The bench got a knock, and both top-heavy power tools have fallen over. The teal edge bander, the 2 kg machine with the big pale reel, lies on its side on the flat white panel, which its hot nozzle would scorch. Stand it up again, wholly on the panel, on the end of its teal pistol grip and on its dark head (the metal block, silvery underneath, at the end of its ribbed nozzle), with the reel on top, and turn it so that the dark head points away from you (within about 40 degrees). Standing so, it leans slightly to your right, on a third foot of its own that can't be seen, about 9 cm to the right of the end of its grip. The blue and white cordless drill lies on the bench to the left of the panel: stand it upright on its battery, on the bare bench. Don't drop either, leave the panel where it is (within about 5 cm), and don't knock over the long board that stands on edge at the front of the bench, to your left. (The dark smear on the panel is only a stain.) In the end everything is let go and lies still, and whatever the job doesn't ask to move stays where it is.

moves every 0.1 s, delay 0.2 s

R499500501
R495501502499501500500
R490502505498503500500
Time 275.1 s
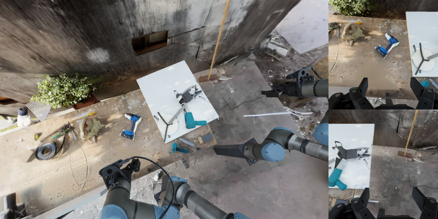C573 R649671335478588542589500546088 L451671235480589541590500545088

R484502507498505501500
R479503509497507501500
R472504510497509501500
R467506512496510501500
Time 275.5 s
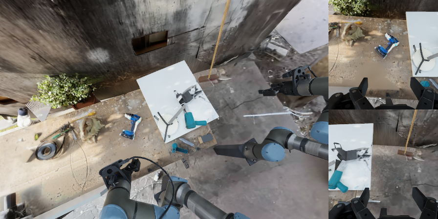C573 R645672337480589541591502541088 L451671235480589541590500545088

R462509512496511501500
R457510512496512501500
R451511511496513500500
R447513510496514500500
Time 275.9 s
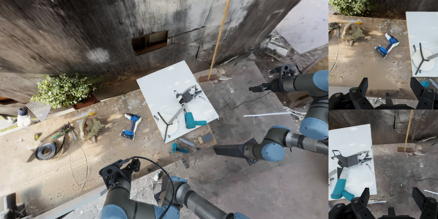C573 R629675341485591539596505526088 L451671235480589541590500545088

R443516508497515500500
R439519504498516500500
R435521501499517500500
R432523498499517501500
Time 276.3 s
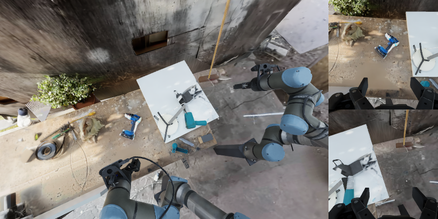C573 R611681344492592537599505509088 L451671235480589541590500545088

R431525494500517501500
R429527490501517501500
R428530485503517501500
R429533481503517501500
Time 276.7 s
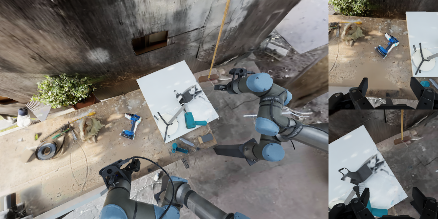C573 R583691341500592539599506485088 L451671235480589541590500545088

R430534476504516502500
R432535473505516502500
R434536469506515502500
R437536467506514503500
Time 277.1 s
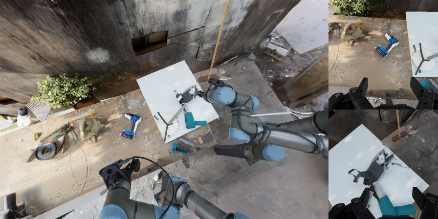C573 R558704332507590543593510465088 L451671235480589541590500545088

R442537464506513504500
R446537463506512504500
R450536462506511504500
R455534463506510504500
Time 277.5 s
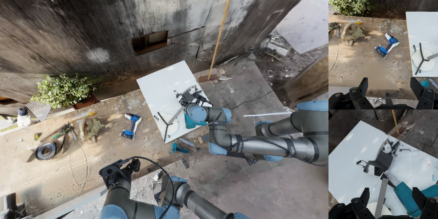C573 R539716320510587548586516452088 L451671235480589541590500545088

R461532465506509505500
R466529467506508505500
R471526470505507504500
R476523474504506503500
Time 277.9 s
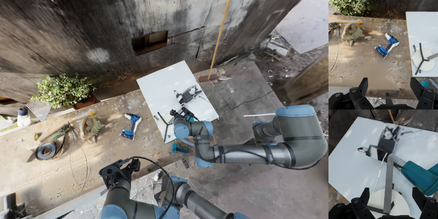C573 R524727307511584553579525444088 L451671235480589541590500545088

R482519479504504503500
R487514484503503502500
R492508490
R496504496
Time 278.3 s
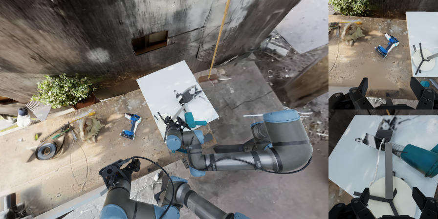C573 R517735299511582557574531441088 L451671235480589541590500545088

R499501498
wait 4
R500502500500500501494
R500502501500500501494
R500503501500500501494
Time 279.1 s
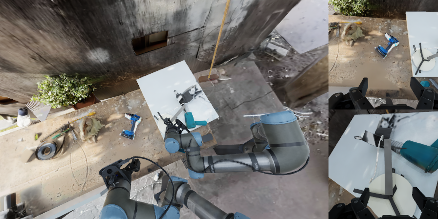C573 R516736298511582557574532440085 L451671235480589541590500545088

R500501502
R500502502
R501502503
R501502502
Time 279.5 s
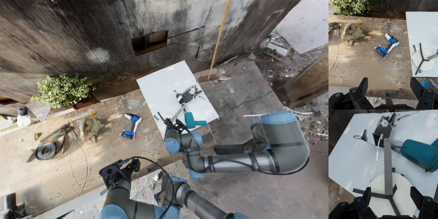C573 R516736298510582556574532440082 L451671235480589541590500545088

R501502502
R500502502500500500494
R500502503500500500494
R501503502500500500494
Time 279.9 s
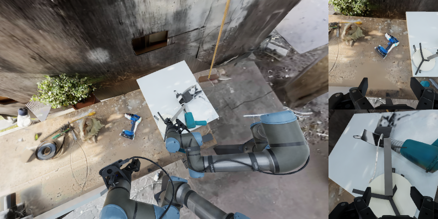C573 R517737298510582556574532440081 L451671235480589541590500545088

R501503502
R501503502
R500502502
R500503502
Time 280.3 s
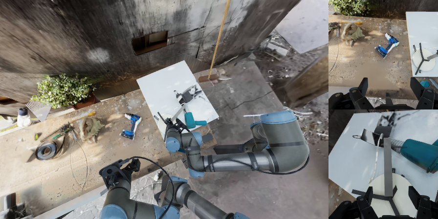C573 R517738299510582556573532440075 L451671235480589541590500545088

R500503502
R501503502500500501494
R501502502500500501494
R501502502500500501494
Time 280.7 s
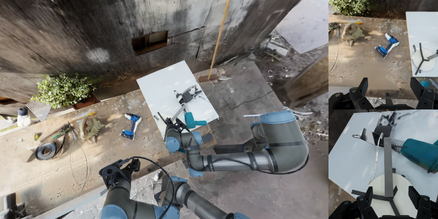C573 R517739299510582556573532440075 L451671235480589541590500545088

R500500502
R500501502
R500501502
R501502502
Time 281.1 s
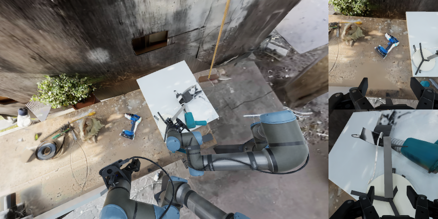C573 R517740300509582556573533440069 L451671235480589541590500545088

R501502502
R501502502500500500494
R500502502500499500494
R500503502500499500494
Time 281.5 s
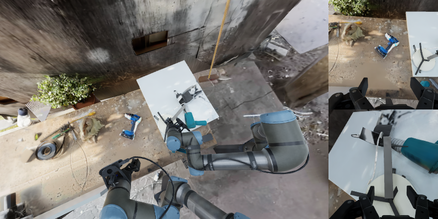C573 R517740300509582556573533440066 L451671235480589541590500545088

R500503502
R501503502
R501503502
R501503502
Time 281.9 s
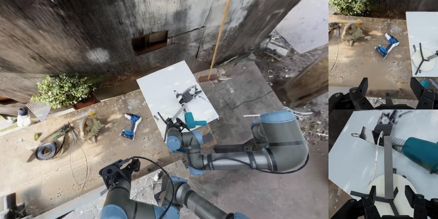C573 R517741301509582556574533441063 L451671235480589541590500545088

R500502502
R500502502500500500493
R500502502500500501493
R501503502500500501494
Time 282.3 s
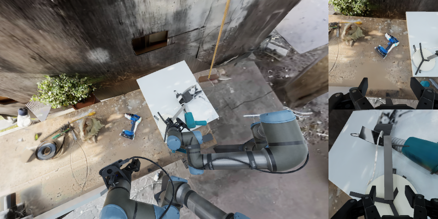C573 R517742301509582556574533441063 L451671235480589541590500545088

R501503502
R500501502
R500501502
R500502502
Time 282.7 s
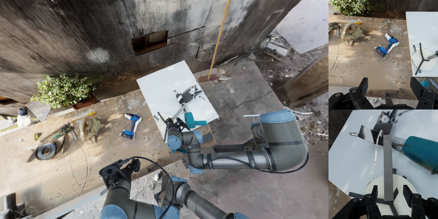C573 R517743302508582556573533441056 L451671235480589541590500545088

R501502502
R501503502
R501503502
R500502503
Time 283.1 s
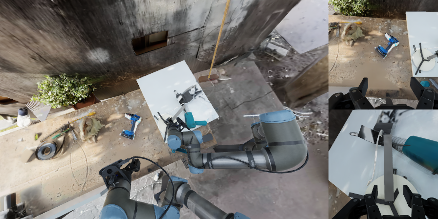C573 R517744302508582556573533441056 L451671235480589541590500545088

R500502503
R500503502
R500503502
R501503502
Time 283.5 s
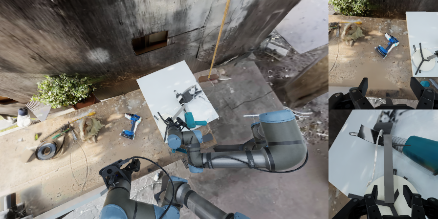C573 R517744303508582556573534441056 L451671235480589541590500545088

R501502502
R501502502
R500502502
R500503502
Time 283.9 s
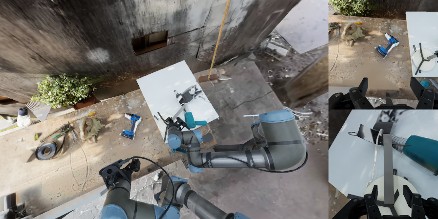C573 R517745303508582556573534441056 L451671235480589541590500545088

R500503502
R501503502
R501503502
R501503502
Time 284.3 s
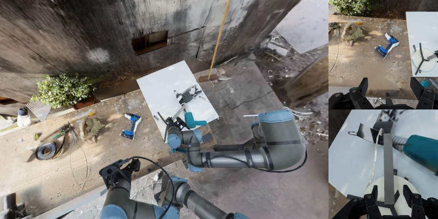C573 R518746304508582556573534441056 L451671235480589541590500545088

R500502502
R501502502
R500502502
R500503503
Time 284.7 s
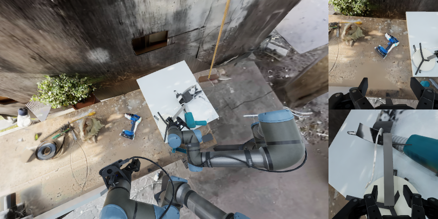C573 R518747304508582556573533441056 L451671235480589541590500545088

R500503503
R500502502
R501502502
R501503502
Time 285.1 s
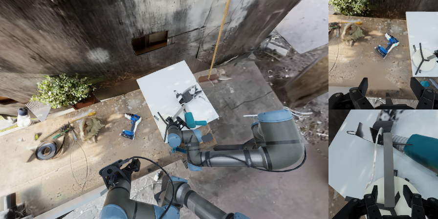C573 R518748305508582556573534441056 L451671235480589541590500545088

R501503502
R500502502
R500502502
R500502503
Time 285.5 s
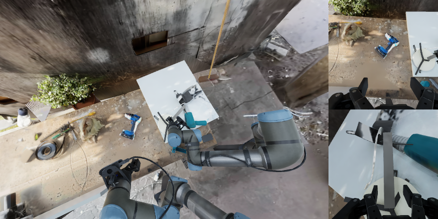C573 R518748305508582556573533441056 L451671235480589541590500545088

R500502502
R501503502
R501503502
R501503502
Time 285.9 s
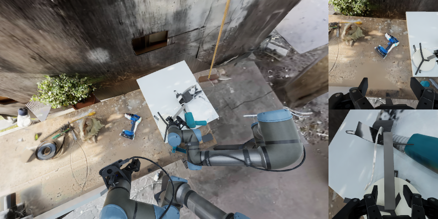C573 R518749306508582556573534441056 L451671235480589541590500545088

R500502502
R500502502
R500502503
R500502503
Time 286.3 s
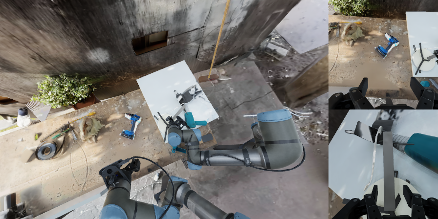C573 R518750306508582556573533441056 L451671235480589541590500545088

R500503502
R501503502
R501503502
R501503502
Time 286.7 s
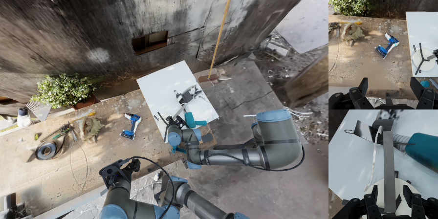C573 R518751307508582556573534441056 L451671235480589541590500545088

R500502502
R500502502
R500502502
R500502502
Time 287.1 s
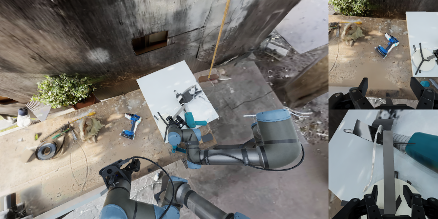C573 R518751307508582556573533441056 L451671235480589541590500545088

R501503503
R501503503
R501503502
R500502502
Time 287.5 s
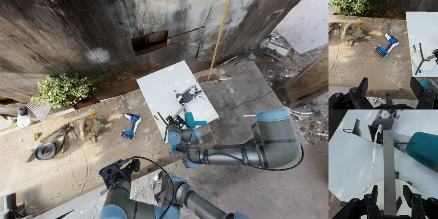C573 R518752308508582556573534441056 L451671235480589541590500545088

R500502502
R500502502
R500502502
R500503502
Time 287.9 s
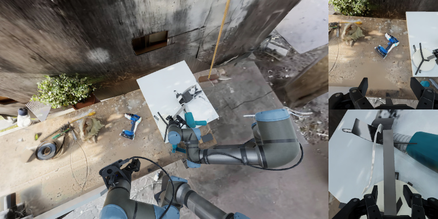C573 R518753308508582556573533441056 L451671235480589541590500545088

R501503502
R501503502
R501502503
R500502503
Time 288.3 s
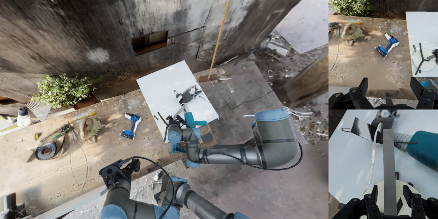C573 R518754309508582556573533441056 L451671235480589541590500545088

R501502502
R501503502
R501503502
R500503502
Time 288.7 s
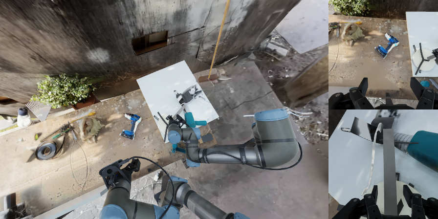C573 R518755309508582556573533441056 L451671235480589541590500545088

R500502502
R500502502
R501502503
R500503502
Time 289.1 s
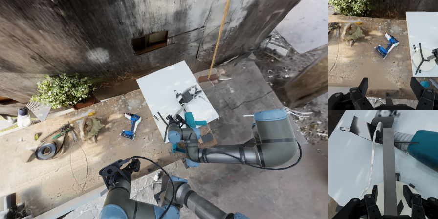C573 R518755310508582556573533441056 L451671235480589541590500545088

R501503502
R500502501
hold
hold
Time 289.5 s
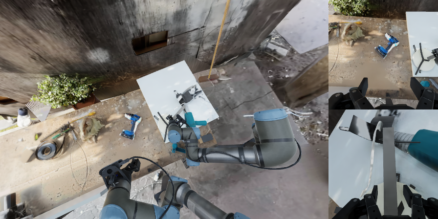C573 R519756310508582556573533441056 L451671235480589541590500545088

hold
R500500501500500501460
R500500501500500501460
R500500500500500501460
R500498500500500500461
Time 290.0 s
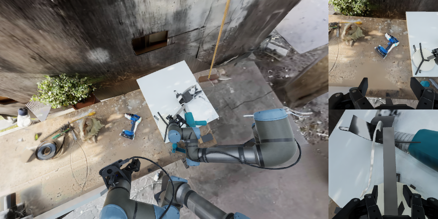C573 R519757311507582556573534441033 L451671235480589541590500545088

R500498500500500500473
R500498500500500500473
R500499500500500501473
hold
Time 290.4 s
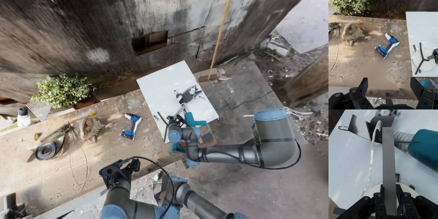C573 R519756311508582556573534441027 L451671235480589541590500545088

hold
hold
hold
hold
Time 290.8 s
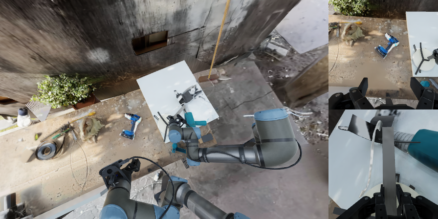C573 R519756311507582556573534441027 L451671235480589541590500545088

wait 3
R499498500
R499495501500500501490
R500491502499500503490
R500489502498500504490
R501487502498500505490
R500485503498500505490
R501483504498500506490
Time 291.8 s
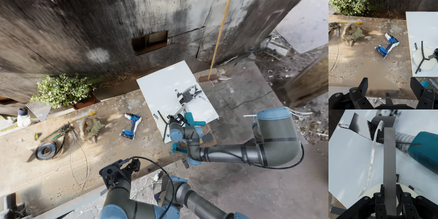C573 R518752311503584555571537440027 L451671235480589541590500545088

R500483504498500506490
R501490502499500504490
R500495501
hold
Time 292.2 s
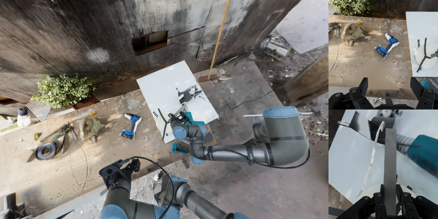C573 R518747312498585553569540439027 L451671235480589541590500545088

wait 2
R502494501499499502490
R503488501498499505490
R505478503496498511490
R506472504494498514490
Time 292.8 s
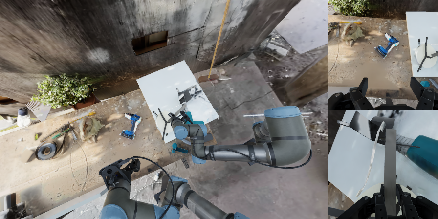C573 R519746312495585552568541439027 L451671235480589541590500545088

R508468505494498516490
R508468506494498516490
R509470507494498517490
R509471508494498517490
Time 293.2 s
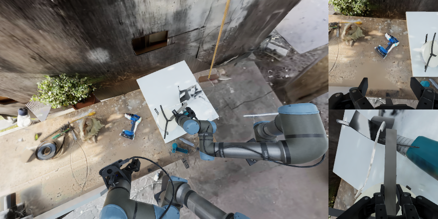C573 R522735314478586545561548437027 L451671235480589541590500545088

R510473509494499516490
R510473510494498516490
R511474511493498516490
R511475511493498517490
